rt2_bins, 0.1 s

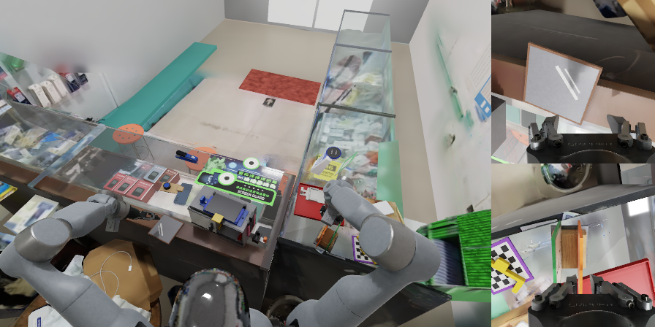R 434 -443 163, 19 -15 -97, 62 79 0, 19. L 559 344 56, 30 -36 -88, 25 92 -29, 69. Camera -105 -49 1154, 67 -5 -74, -6 -100 1

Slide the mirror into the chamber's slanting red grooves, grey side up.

0 128 128 128 128 128 128 205 118 137 125 109 127 140 81
